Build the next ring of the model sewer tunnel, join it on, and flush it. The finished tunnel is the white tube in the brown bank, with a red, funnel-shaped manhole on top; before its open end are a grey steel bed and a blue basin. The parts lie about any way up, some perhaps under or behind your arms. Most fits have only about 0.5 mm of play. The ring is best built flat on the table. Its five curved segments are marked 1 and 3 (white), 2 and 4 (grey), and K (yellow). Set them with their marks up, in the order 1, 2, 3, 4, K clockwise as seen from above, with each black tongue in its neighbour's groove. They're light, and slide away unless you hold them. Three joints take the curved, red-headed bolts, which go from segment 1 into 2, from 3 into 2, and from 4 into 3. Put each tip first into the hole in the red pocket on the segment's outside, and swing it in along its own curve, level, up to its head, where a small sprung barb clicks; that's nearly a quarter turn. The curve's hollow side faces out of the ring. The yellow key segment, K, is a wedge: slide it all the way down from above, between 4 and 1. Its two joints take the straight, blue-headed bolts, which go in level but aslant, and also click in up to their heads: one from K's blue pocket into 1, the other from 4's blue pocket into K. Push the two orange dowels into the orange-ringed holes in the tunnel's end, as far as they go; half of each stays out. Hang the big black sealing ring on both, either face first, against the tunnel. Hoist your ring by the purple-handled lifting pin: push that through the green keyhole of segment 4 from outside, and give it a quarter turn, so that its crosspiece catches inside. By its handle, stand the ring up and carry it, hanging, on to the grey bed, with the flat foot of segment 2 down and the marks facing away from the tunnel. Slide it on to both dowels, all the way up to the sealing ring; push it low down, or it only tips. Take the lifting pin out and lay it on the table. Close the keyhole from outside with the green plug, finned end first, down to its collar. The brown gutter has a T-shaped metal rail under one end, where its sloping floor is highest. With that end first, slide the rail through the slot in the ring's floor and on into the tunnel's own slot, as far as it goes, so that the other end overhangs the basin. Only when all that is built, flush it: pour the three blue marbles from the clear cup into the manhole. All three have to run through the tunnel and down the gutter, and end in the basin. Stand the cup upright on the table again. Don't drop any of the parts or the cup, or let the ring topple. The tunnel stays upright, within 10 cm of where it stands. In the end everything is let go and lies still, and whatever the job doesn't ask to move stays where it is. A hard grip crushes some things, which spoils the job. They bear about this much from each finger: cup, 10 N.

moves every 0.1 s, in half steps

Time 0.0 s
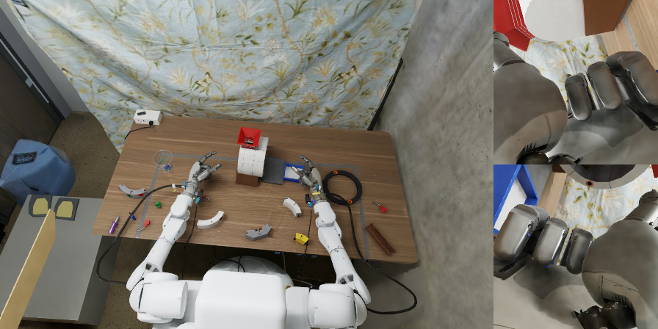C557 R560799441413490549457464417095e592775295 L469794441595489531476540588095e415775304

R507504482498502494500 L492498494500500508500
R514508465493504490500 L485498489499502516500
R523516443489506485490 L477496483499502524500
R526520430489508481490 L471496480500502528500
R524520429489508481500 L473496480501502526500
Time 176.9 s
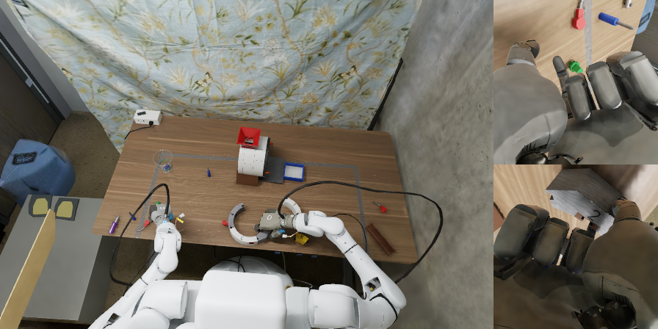C557 R523826367497600502583504445033e612761289 L409818376463593491451489586025e396764263

L449496525506460496500
L449496527506460496500
L473496522504476496500
L477494521504478496500
L471496518504476496500e537530524
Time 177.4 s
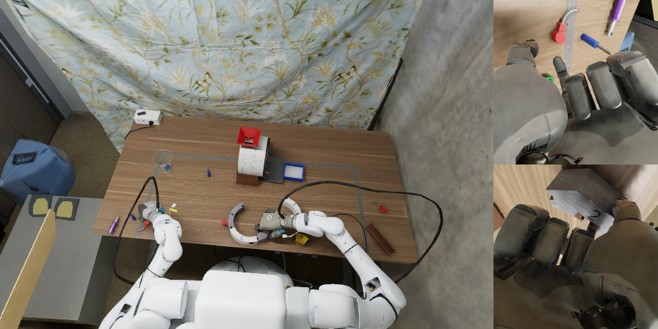C557 R523826367497600502583504445033e612761289 L399818379467593484432489572026e402771270

L469496520506476496500e543532522
L481494515504484496500
L485494513504486498506
L483494513504486498506
L485496513504488498500e537522512
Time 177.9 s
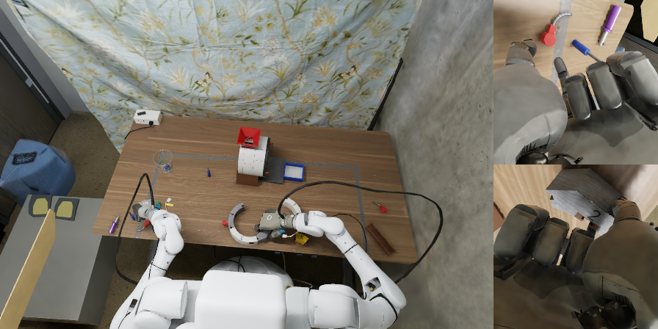C557 R523826367497600502583504445033e612761289 L394819380471593480422489561031e409776274

L485494513504488498500e542522508
L487496511504488496500
L485494511504488496500
L483494511504488498500e537516514
L491494511504492498500e533514508
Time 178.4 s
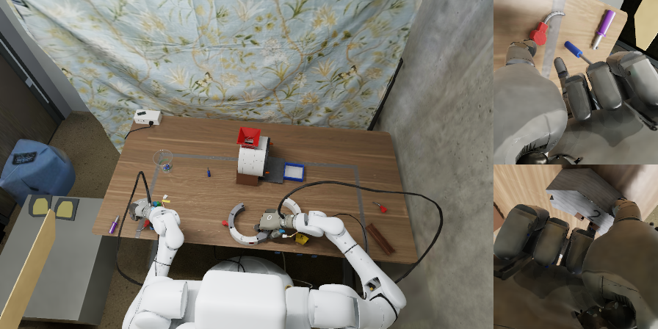C557 R523826367497600502583504445033e612761289 L390819382473594478417489554031e416779276

L498496506
L498494506
L500494506
L500494506
L500494506
L500496504
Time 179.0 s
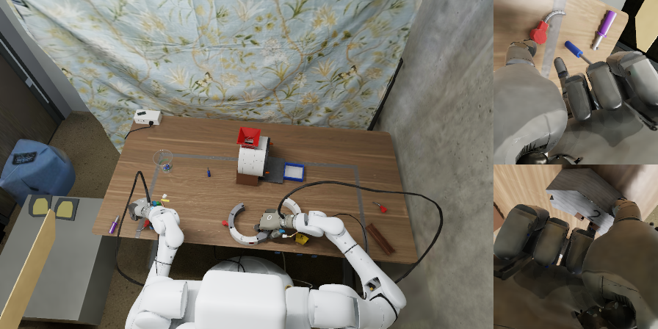C557 R523826367497600502583504445033e612761289 L390818382474594479416489553031e418780276

L500498504
hold
hold
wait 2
L498512500
L496524500498498502500
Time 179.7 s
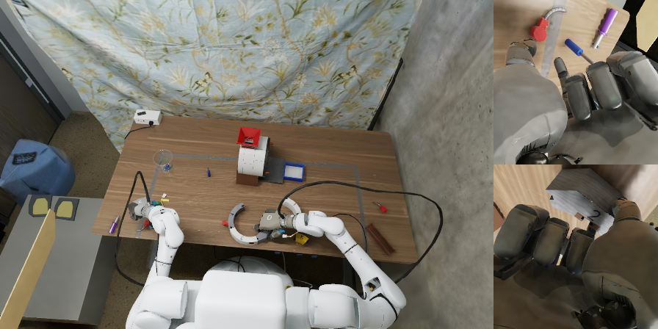C557 R523826367497600502583504445033e612761289 L389819383474594479416488553031e418780277

L494538496498496502500e534512498
L498542498e542514498
L498540496498496498500
L496524496
L496518498
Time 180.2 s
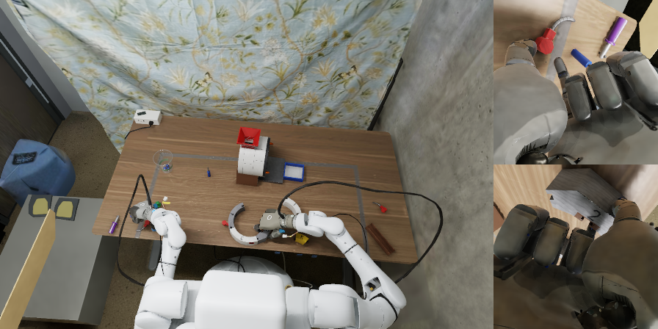C557 R523826367497600502583504445033e612761289 L388827382474594478415489551031e424782276

L496516500
L496520496e524506497
L498518496e526506497
L500514494
L498512494
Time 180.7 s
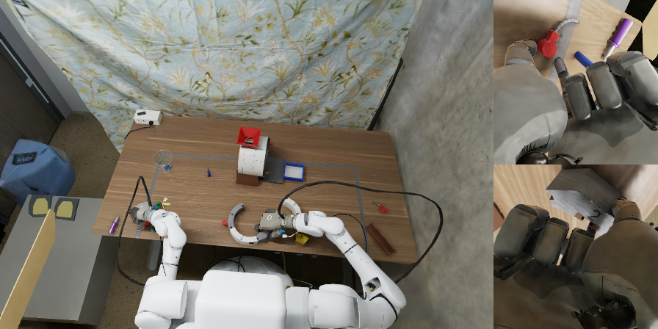C557 R523826367497600502583504445033e612761289 L388830383474594478414488551031e427783276

L496514494
L498516494
L498512494
L500506496
L500504496
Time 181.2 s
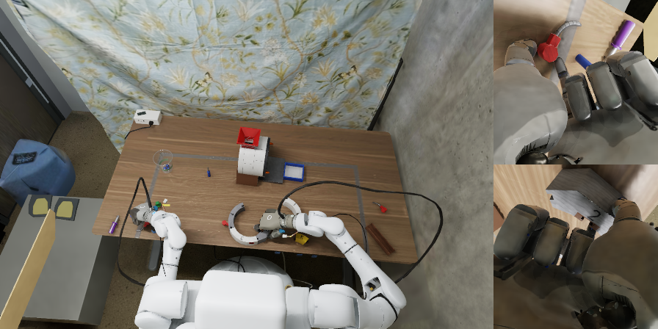C557 R523826367497600502583504445033e612761289 L387832382474594478415488551031e428783275

hold
hold
hold
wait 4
L500500500500500502467
L500500500500500502467
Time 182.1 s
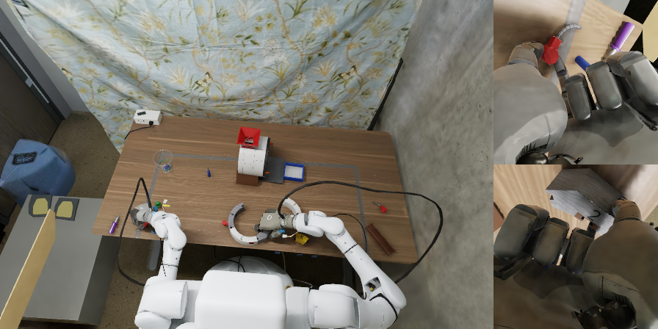C557 R523826367497600502583504445033e612761289 L387832382474594478414488550016e428783275

L502500502498500500487
L502500502498500500487
L502498502500500500487
hold
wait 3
L502488502
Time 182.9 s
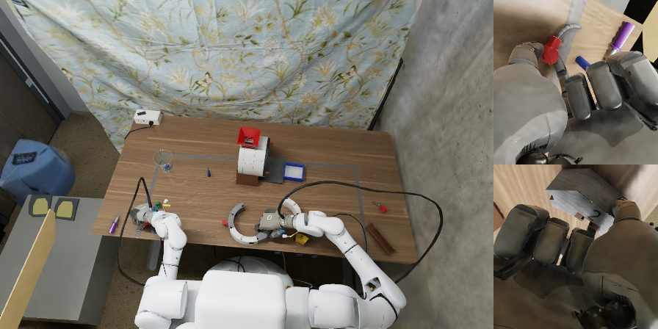C557 R523826367497600502583504445033e612761289 L387832382474594477414489550016e428783275

L504476504
L516460503500504500490
L526450503500508502490
L546464493500518502490e510500467
L563484480498526502490e515498447
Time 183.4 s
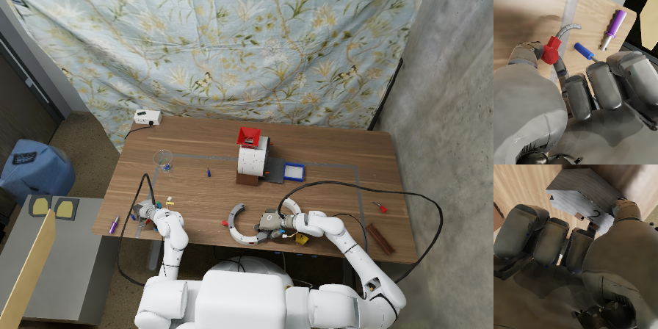C557 R523826367497600502583504445033e612761289 L394823382471594479419488557016e428783273

L559500473496522502490
L558502471496522502490
L565502472498526502490
L565502472498528502490
L566504468496528504490
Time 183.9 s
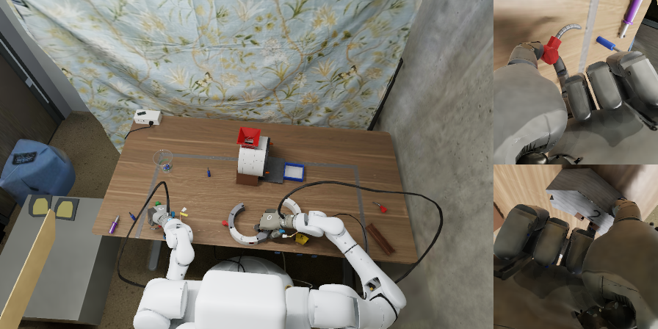C557 R523826367497600502583504445033e612761289 L410823376465593485433487573016e427781261

L568502468496528504490e499484450
L564502470496526502490e502486456
L564504470496526502490
L568502470496528504490
L566502470496528504490
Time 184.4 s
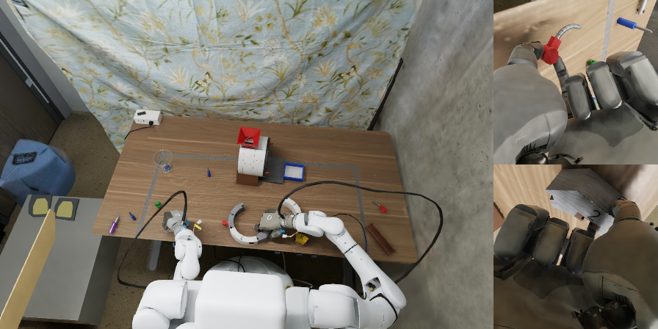C557 R523826367497600502583504445033e612761289 L426822370460591492453487587016e426777251

L566502470496528502490
L568502470496528502490
L565502472496526502490
L565502472496526504490
L569500472496528504490
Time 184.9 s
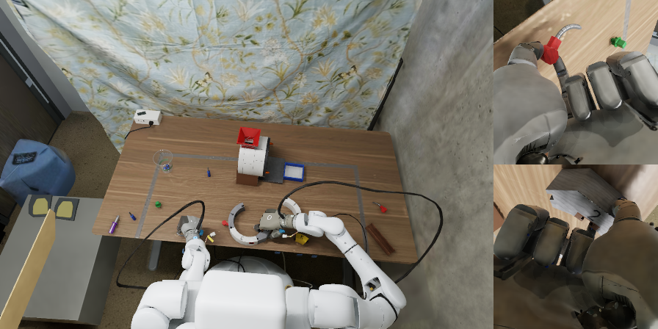C557 R523826367497600502583504445033e612761289 L442822364456590499474488596016e421773246

L567502472496528502490
L567500472496528502490
L569500472496528504490
L565500474498526502490
L567500474498528502490
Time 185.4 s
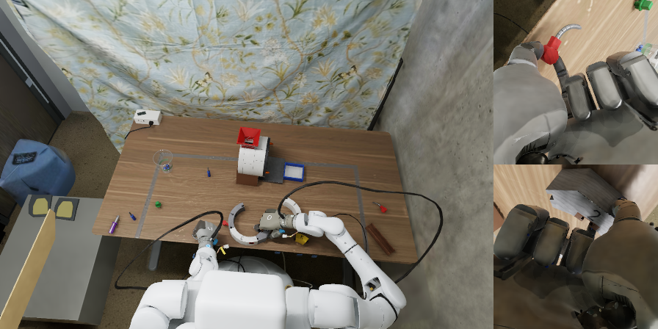C557 R523826367497600502583504445033e612761289 L458822358455589508497490599016e418771244

L569500472496530504490
L565500472496528502490
L565498476498526502490
L569496476498528502490
L567496478498526502490
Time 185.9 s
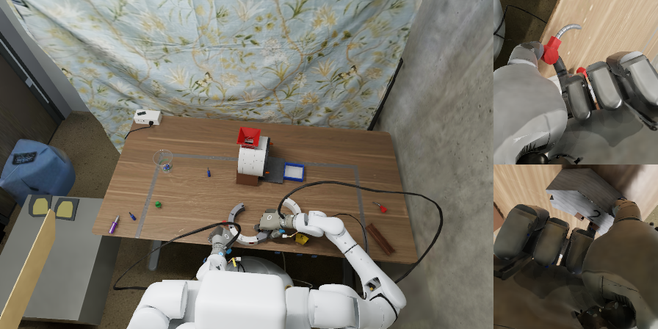C557 R523826367497600502583504445033e612761289 L474822351455588516521493598016e415770245

L565496478498526502490
L569496478498528504490
L565498478498528504490
L565496480500528502490
L569496478498528502490
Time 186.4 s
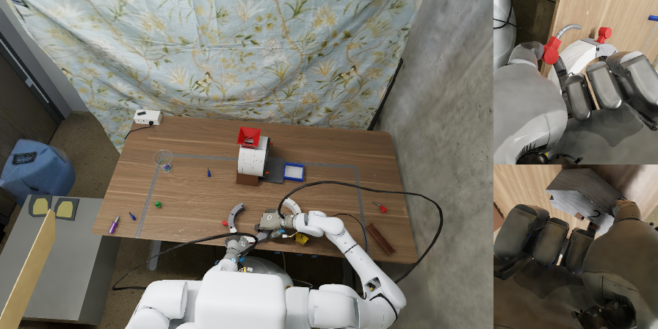C557 R523826367497600502583504445033e612761289 L490822345457587524543496590016e415772250

L567496478498526502490
L567494480498526502490
L567496480498528502490
L563496482500526502490
L538498494500514502490
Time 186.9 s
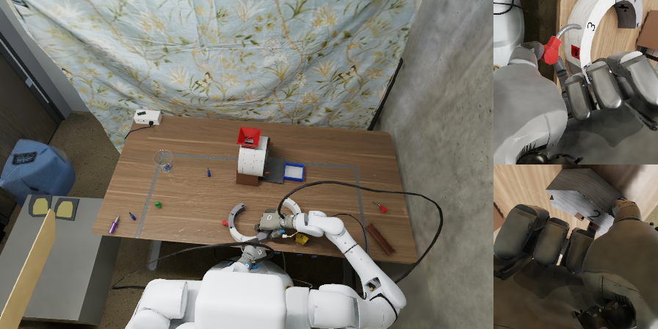C557 R523826367497600502583504445033e612761289 L505821340462587532562499579016e418776256

L530502494500512500490
L532506496500512500490
L532508494500512502490
L528506496498510502490
L516502499500506500490
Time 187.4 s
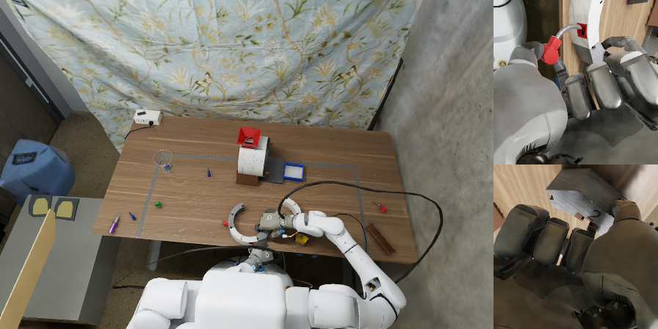C557 R523826367497600502583504445033e612761289 L512823338464587534568500573016e421778259

L508506506
L504512506
L502516506
L502514508500502502490
L502514508
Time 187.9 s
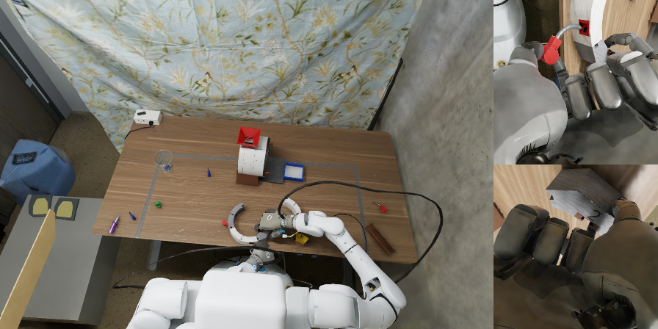C557 R523826367497600502583504445033e612761289 L513826339464587535569500572016e421779260

L504510506
L502506504
hold
hold
hold
L500498506500498498490
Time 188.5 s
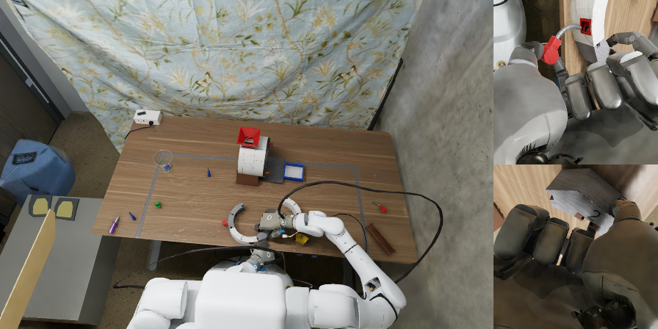C557 R523826367497600502583504445033e612761289 L514827340464587535569500572016e422779261

L502498508500494498490
L503498510
L503500510
L502502506
hold
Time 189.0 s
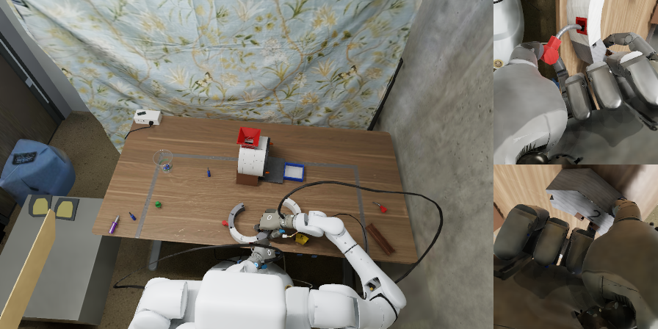C557 R523826367497600502583504445033e612761289 L514826342464587534568499574016e424780261

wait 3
L500500502
L500500504498502502490
L500500506
L501498512
L501498510
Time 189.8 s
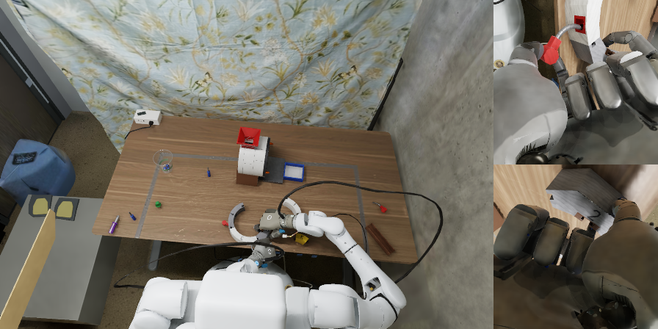C557 R523826367497600502583504445033e612761289 L515826343463587534568501573016e424780262

L500500508
L500500506
hold
hold
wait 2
L498500500500508500490
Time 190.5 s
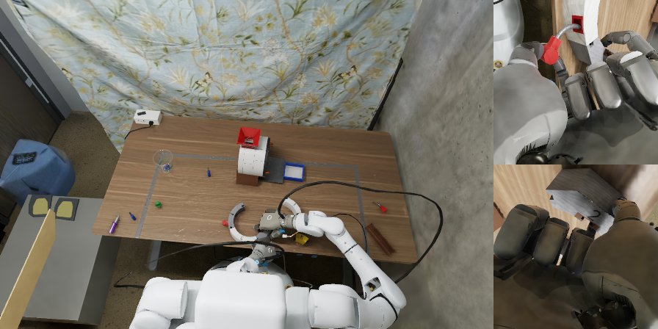C557 R523826367497600502583504445033e612761289 L515826343464587534569501572016e424780264

L494500502500518498490
L492500504500522498490
L490498507502522500490
L492496508502522500490
L492496508502522500490
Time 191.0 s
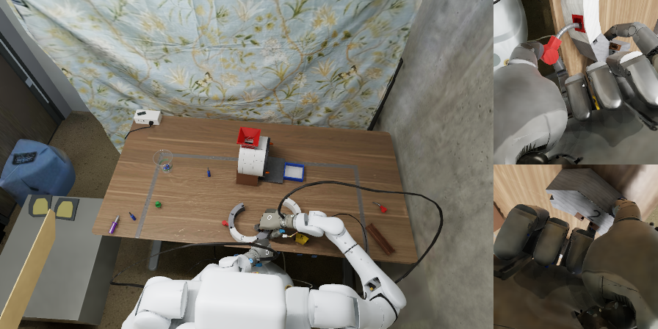C557 R523826367497600503583504444033e612761289 L513827343471588538581501559016e416779270

L493494510502522500490
L493494512504522500490
L493494514504520500490
L493494512502520500490
L493496510502522500490
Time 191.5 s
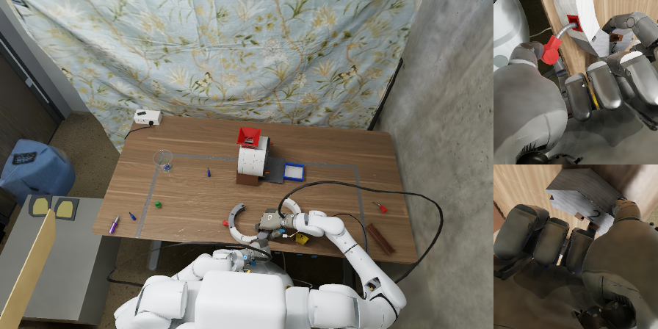C557 R523826367498600503583504444033e612761289 L511827344478587543590501543016e409776278

L493496512502522500490
L495494512502522500490
L495494514502522498490
L495494514504522498490
L495494516504520500490
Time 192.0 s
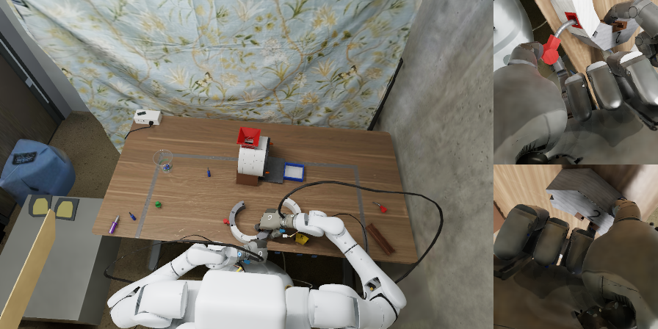C557 R523826367498600503583503444033e612761289 L510828344487588546597501524016e403773286

L497492516502512500490
L501490514
L503492512
L503492512
L503492512
L503492512
L503492512
L503492510
L503492510
L503492512
L503492512
L503492510
L503492510
L503492510
L503492510502496498490
L502492508
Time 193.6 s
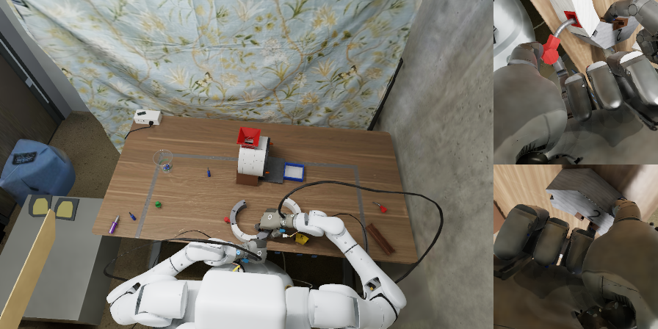C557 R524826368498600503583503444033e612761289 L510828345489588546598502520016e403772289

L504494506498494498490
L506494506496492498490
L506496504494490498490
L504498500494492498490
L504500498494492498490
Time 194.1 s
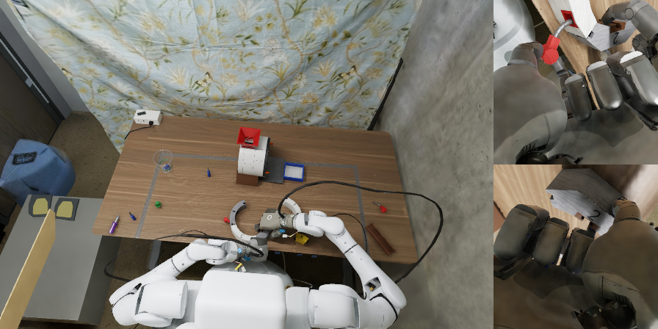C557 R523826367497600503583504444033e612761289 L511827345487590542597501526016e405773289

L504502498492492500490
L504504496492492500490
L504504496494492500490
L504504496496492500490
L504506496498492500490
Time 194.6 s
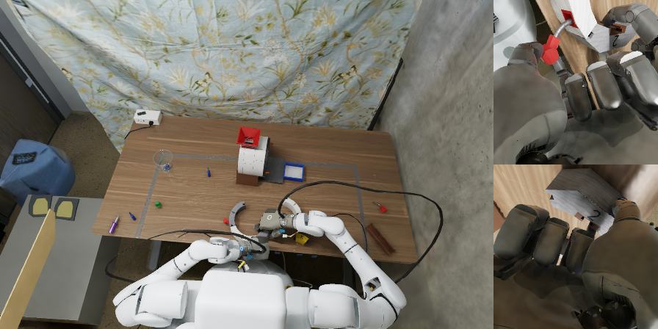C557 R523826367498600503583504444032e612761289 L512826345485591538595502532016e407775288

L504506496498492500490
L504504494498490500490
L504504494498490500490
L504506494498492500490
L502506494
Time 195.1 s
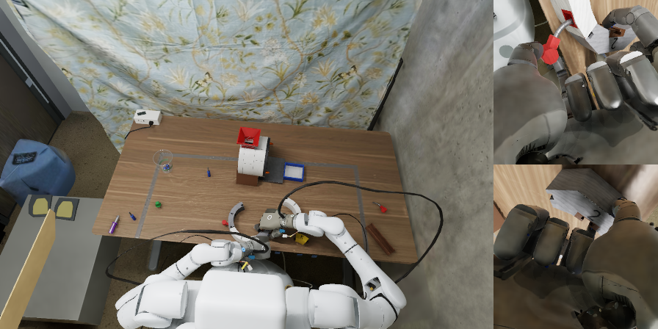C557 R523826367497600503583504444032e612761289 L513826345483592536592502538016e409776285

L500504494
L500504494
L500506494
L500504494
L500504496
L500504496
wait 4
L498500500500510502506
